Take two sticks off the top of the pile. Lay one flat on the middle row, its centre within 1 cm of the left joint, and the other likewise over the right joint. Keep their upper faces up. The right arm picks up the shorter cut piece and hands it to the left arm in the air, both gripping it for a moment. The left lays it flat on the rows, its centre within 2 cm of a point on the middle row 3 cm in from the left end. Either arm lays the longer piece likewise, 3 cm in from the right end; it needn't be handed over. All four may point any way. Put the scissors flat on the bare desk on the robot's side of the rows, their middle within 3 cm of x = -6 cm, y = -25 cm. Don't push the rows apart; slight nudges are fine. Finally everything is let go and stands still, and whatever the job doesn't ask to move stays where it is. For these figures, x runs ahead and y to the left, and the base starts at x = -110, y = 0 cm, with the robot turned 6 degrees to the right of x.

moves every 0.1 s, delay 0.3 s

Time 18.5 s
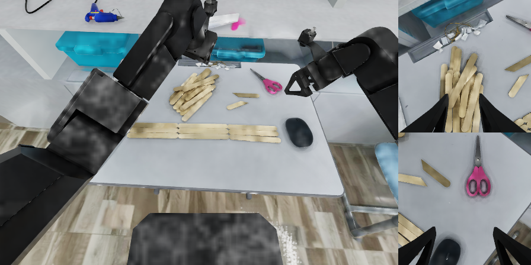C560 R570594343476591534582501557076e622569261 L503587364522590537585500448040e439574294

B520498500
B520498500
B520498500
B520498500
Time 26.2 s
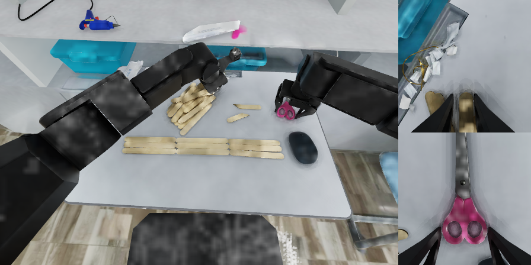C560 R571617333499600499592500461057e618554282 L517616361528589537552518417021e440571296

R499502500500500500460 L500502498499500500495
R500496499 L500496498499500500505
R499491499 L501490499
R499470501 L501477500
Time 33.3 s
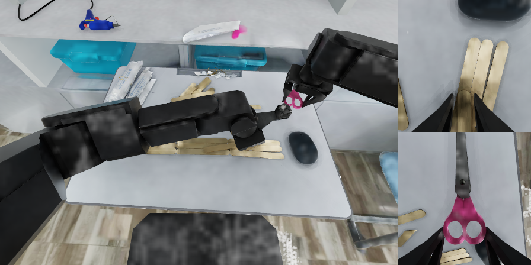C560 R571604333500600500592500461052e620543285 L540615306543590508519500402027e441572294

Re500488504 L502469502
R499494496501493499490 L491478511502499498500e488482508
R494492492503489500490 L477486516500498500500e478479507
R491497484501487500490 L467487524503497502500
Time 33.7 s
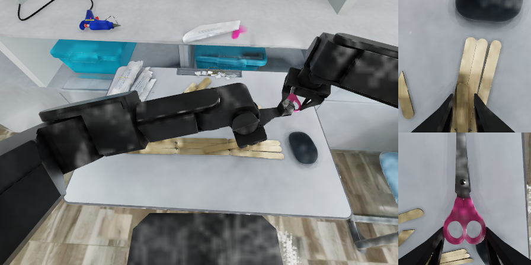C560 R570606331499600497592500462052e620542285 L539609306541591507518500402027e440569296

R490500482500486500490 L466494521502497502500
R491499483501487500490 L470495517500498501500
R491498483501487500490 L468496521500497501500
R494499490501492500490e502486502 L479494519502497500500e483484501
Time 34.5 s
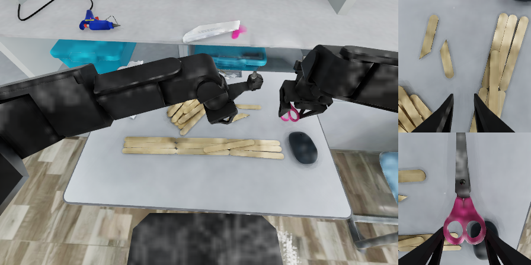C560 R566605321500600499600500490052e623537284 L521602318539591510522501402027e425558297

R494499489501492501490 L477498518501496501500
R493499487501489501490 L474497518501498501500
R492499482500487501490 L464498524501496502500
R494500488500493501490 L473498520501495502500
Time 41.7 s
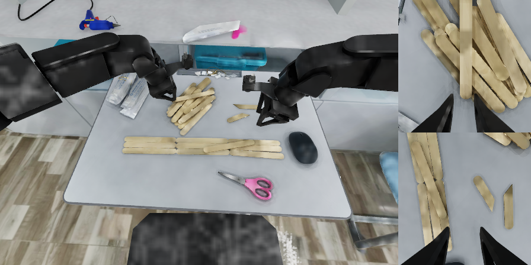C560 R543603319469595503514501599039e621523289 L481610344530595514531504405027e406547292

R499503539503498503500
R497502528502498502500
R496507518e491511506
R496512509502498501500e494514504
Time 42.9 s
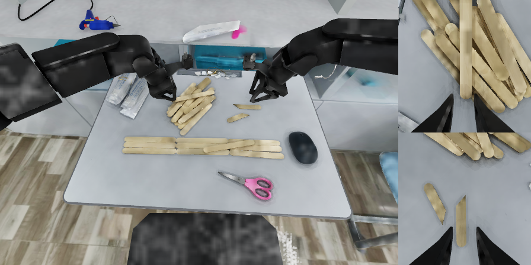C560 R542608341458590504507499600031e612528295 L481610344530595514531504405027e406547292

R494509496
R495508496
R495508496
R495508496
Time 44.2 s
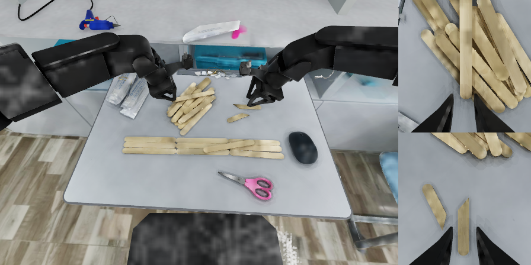C560 R541612340458591503505500600031e611530296 L481610344530595514531504405027e406547292

R499515497 L501510498
R500512498 L501510499
R501507501 L500508500
R501505502 L499507500
R501505502 L499506500
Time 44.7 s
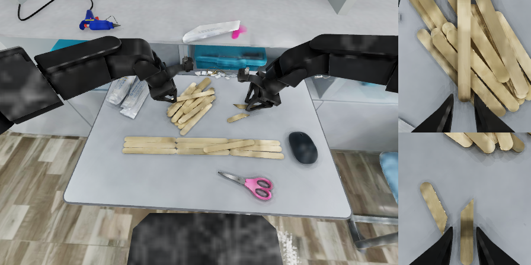C560 R541616339458591502504500600031e610532296 L482612343530594514531504405027e407548291

R501506501 L499505499
R502506501 L500504498
R502506501 L500504498
R502506501499500499479 L500504499499501501483
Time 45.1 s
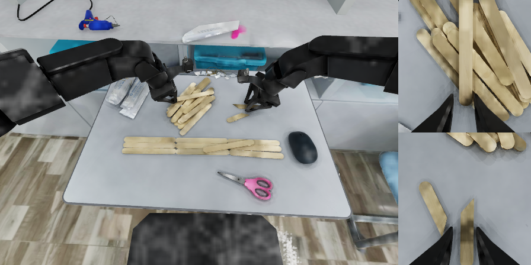C560 R540617339457590502504500600031e610533296 L482613344530594514532504405027e407548291

R502506501499500499479 L500504499499501501483
R502506502500502499490 L500502500500500501491
R503504502 L499501500500500501495
R503504501500502499495 L499501499500500500495
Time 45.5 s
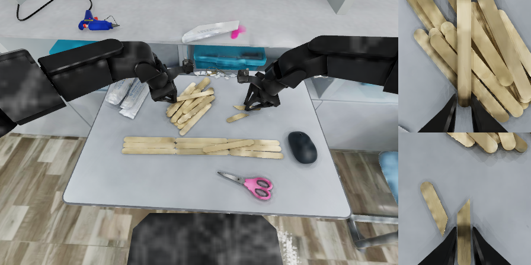C560 R540617338457590500502501600018e609533297 L482614344530594514531504405017e407548292

R503504501500502500495 L499501499500500500495
R503497501500502500505 L499496499500500501505
R500500500500500500500 L500500500500500500500 B500500500
L500500500
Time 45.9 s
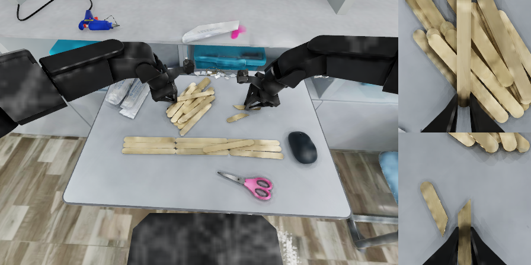C560 R540617339458591501503500600015e609533297 L482614344530594514531504405015e408548292

hold
hold
hold
R500494500 L500494500
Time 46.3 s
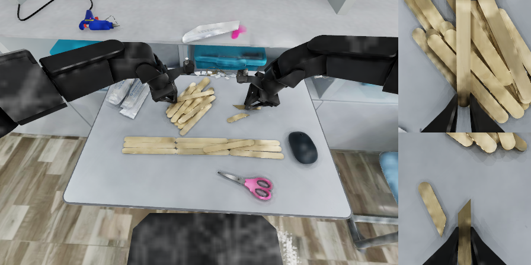C560 R540617339458591502503500600015e609533297 L482614343530595514531504405015e408548292

R500489500 L499488500
R500476501 L500475501
R500465501 L500464503
R499468504 L498470506
R503480505 L498483506
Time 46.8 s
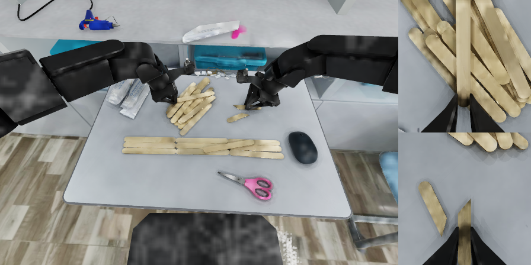C560 R540616338459591501503501600015e609533297 L482613342529595512530502405015e407548292

R503491501 L499492504
R502492500 L499494503
R502492500 L499493503
R501494501 L498494503
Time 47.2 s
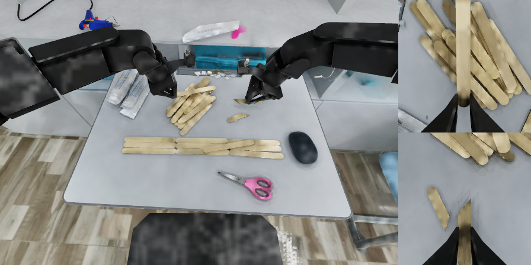C560 R539610339459591501503500600015e610529297 L482607342529595512530503405015e406545292

R500494502 L498497502
R499495502
R500496502
hold
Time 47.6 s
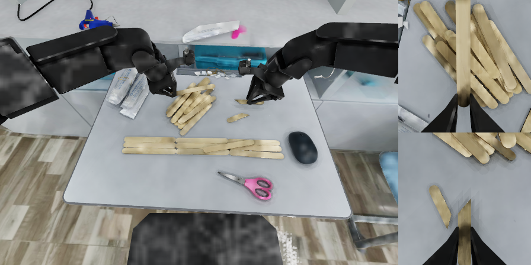C560 R540609338459591501503500600015e611529296 L482606343529595513530504405015e406545292

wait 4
R504500491500506500500 L496500486499501501500
R507499481500512500500 L492500471499502501500
R509501470499511500500 L491501463499504500500
R505505465498510501500 L492505459499505500500
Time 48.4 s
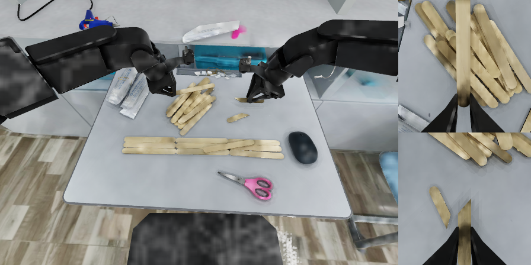C560 R540608339458591503505499600015e612528295 L482605342529595513531504405015e405545291

R502506463497510502500 L494503460499505500500
R503505464497510501500 L494502461499505500500
R504504467498510501500 L493503462499504500500
R503503466498510502500 L492504460499504500500
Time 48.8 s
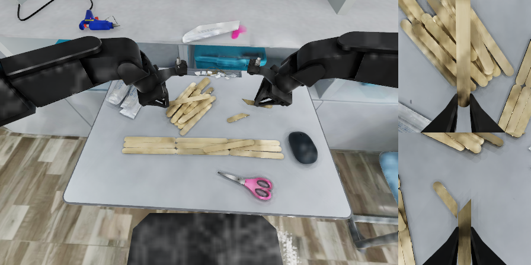C560 R545606333460591513525498597015e621528288 L478605330530595511527503404015e398545285

R504504466498510501500 L492504460499505500500e484506478
R505504465498511501500e515513478 L492505460499505500500e485506478
R504503465498512501500e514514478 L493505461498504499500
R503504466498510501500 L493504466499503500500
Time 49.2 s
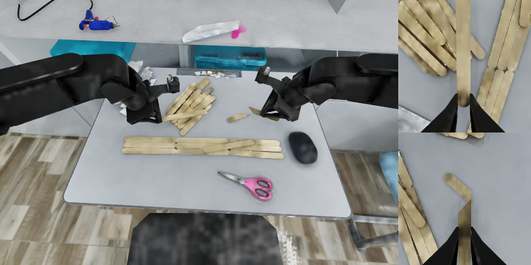C560 R548606323463591520543498590015e628530280 L474605316530595509523502403015e391545277

R504503467499510501500 L496513479
R505503469499511501500 L500520486
R504505469498509501500 L500521491
R501511478499505500500 L500516494
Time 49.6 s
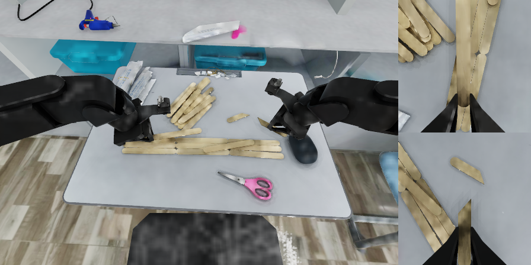C560 R552606313467591526560499580015e634533272 L470607304531595508520502402015e385546269

R499515486 L499513496
R500517490499501500500 L500511497
R501517491 L500511497
R500516491498501499500 L500510496
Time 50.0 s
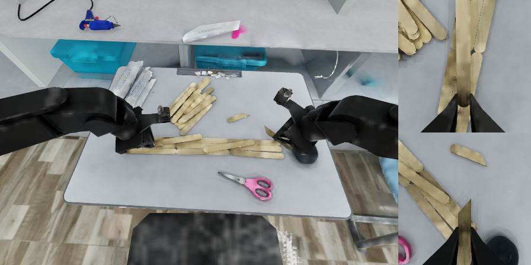C560 R554607305470590530570500572015e636535268 L470611302532594508519502402015e385547268

R500514493 L500510496
R499514494 L501509496
R499515495 L501510496
R500515496 L501509496
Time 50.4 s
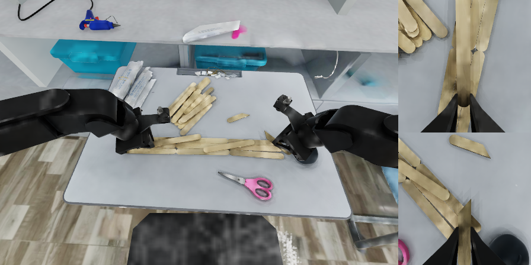C560 R554610303470591530572500570015e636537267 L470612302532594509520502402015e385548268

R499512497 L501509495
R498510497 L502508495
R497509496 L502508496
R497509496 L502507496
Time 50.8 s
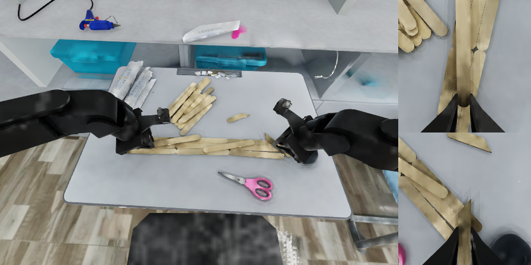C560 R555612303471591530572500569015e636538267 L470612302531595509520502402015e385548268

R496509496 L502507496
R497509496 L502505497
R497506496 L502503498
R500503499
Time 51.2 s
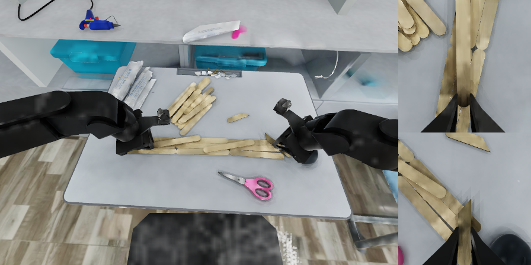C560 R555613303471591531572500569015e636538267 L470613302531595508520502402015e385548268

hold
hold
hold
hold
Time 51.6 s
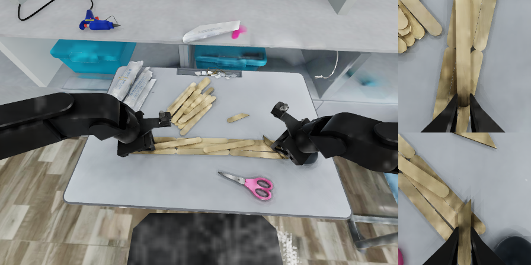C560 R554614302471591530572500570015e635539267 L470614301531595507519501402015e385549268

hold
R500500500500500500515 L500500500500501500519
R500500500500500500515 L500500500500501500519
R500500500500500500511 L500500501500500500513
hold
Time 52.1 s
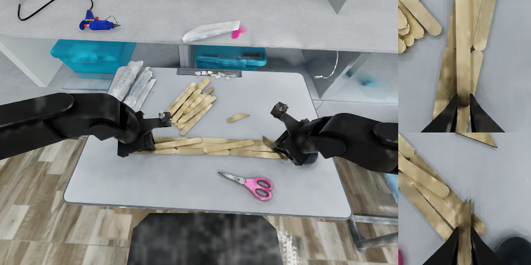C560 R554615302471591529572500570017e635540267 L470614301531595507519501402018e385549268

hold
hold
hold
R500497500 L500496500
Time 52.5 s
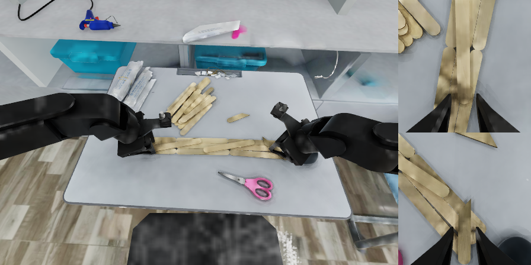C560 R554615302471591529572500570029e635539268 L470615301531595507519501402033e386548268

R500494500 L500494500
R498478501500499500500 L501486500500508500500
R497463503500497499500 L500478501500516501500
R490462511499491498500 L499479509502517504500
R489472516497487496500 L500486509502516506500
R489485519496486493500 L502491506501517506500
R487491522497486493500 L502491506501517506500
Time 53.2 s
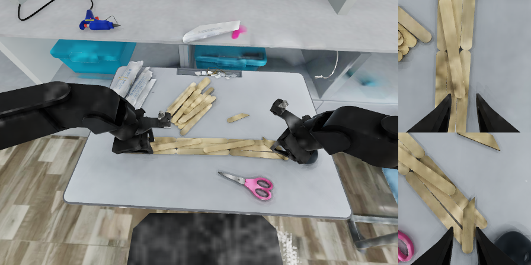C560 R553609301473593524568501573029e635537269 L470609300530595501503500400033e386546271

R488494521497486492500 L500492507502516506500
R491496519496487491500 L501493508503516506500
R489496519497487491500e478496525 L500493507503516506500
R489496520498486491500e476495525 L501493507503516506500
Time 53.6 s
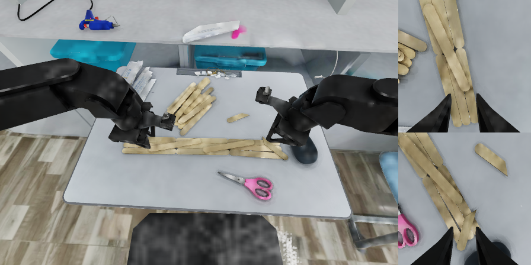C560 R548604305478597512549501587029e630533277 L470606301520598495477500403033e390542278

R487496519498486492500 L501493507504517506500
R488493522500487491500 L501494507504517506500
R489495519499487490500 L501494507504516506500e514481518
R489496517499486490500e466478527 L501494507505516505500e514479517
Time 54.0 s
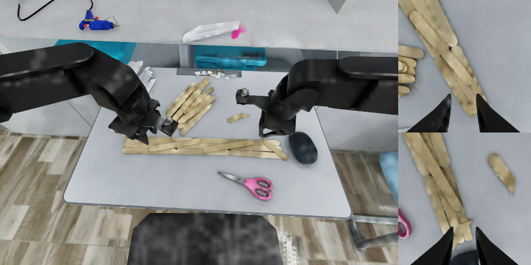C560 R544605310490599501528501596029e620532288 L470603303510599495453500412033e396538285

R488496519500486490500e464474526 L499492508506517506500
R490494520502486489500 L501493505505517505500
R489496517501487490500 L502494504505518504500
R490497516501486490500e461475519 L502493505506518504500
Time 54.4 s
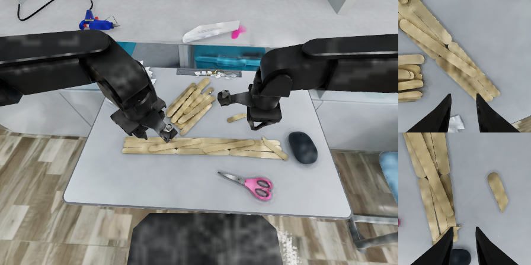C560 R539605315504600499506501600029e608527298 L471602305501600500432500426033e401533291

R488495519503486490500e457470518 L503492505507517503500e509490508
R490491521505485489500 L505491504507517502500e508490507
R488496518504486490500 L504490502506519502500
R491501517504486489500e462488509 L504493502506519502500
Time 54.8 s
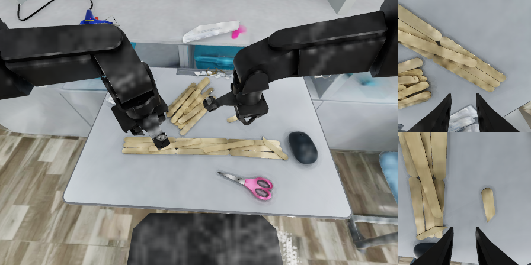C560 R534605319519598502483502599029e593521306 L470601307494600508416499446033e405531295

R492506514504491494500e471493507 L507492501505515499500e502503501
R497507512504496497500 L507494499504511498500e501501500
R501509507502499498500 L505492499504510499500
R502510504501499498500 L505493502504508499500
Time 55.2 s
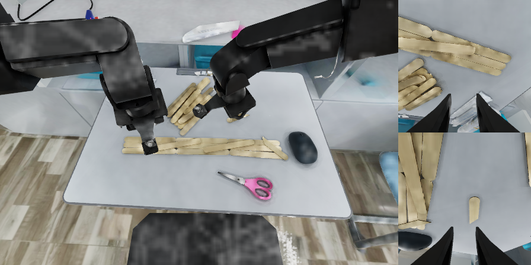C560 R529606324530595510462502593029e578516311 L470598310492598518405498468033e408530297

R500508500 L505494498502505498500
R499506499 L504492502505510499500
R500505501 L503491503507516500500e500481502
R500505501 L504487497506519500500e501465503
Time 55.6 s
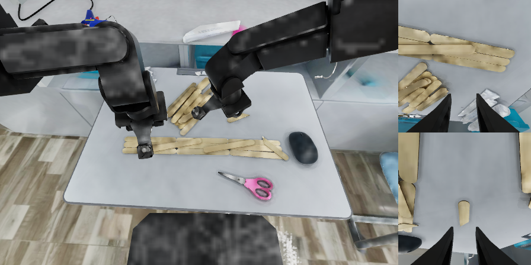C560 R529609327533593515460500591029e574517312 L471598309494597522402498479033e408529297

R500505499 L501491496507520500500
R501502500 L497493495506519501500
R500501500 L494494496506518501500
L492497496503510501500e500473497
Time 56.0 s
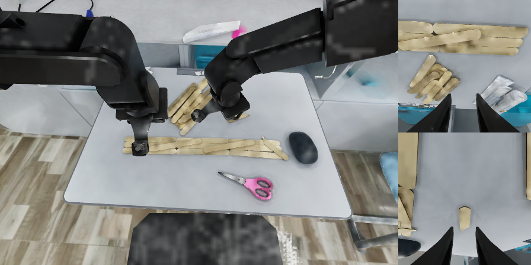C560 R529611327533593515459500591029e573518312 L474595313501594533400501500033e409522298

L491499494e500487498
L497499498
L499498499
L499498499
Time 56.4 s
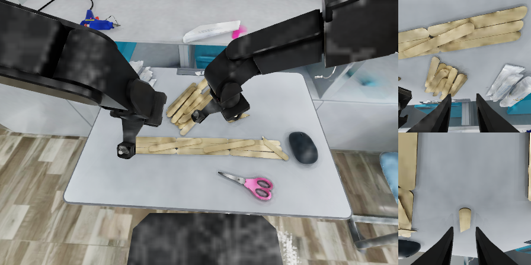C560 R529612327533593515459500591029e573519312 L474593313508592538402500520033e411509298

L499498499
L499498499
L498498500
hold
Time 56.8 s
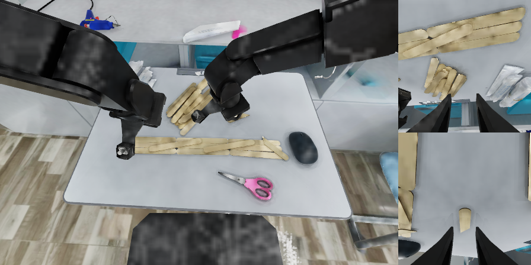C560 R529612327533593515459500591029e573519312 L473594312507592538402500520033e411508298

hold
hold
hold
R499506500
